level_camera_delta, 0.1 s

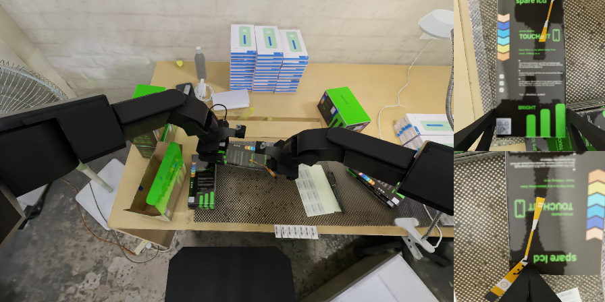R 139 571 261, -37 93 6, 17 0 99, 0. L -8 542 307, 40 91 -6, -16 1 -99, 77. Base. Camera 647, 1 87 50, 100 -1 0

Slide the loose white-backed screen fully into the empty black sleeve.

R500498503500500500500 L501498500500500500483 B500500500
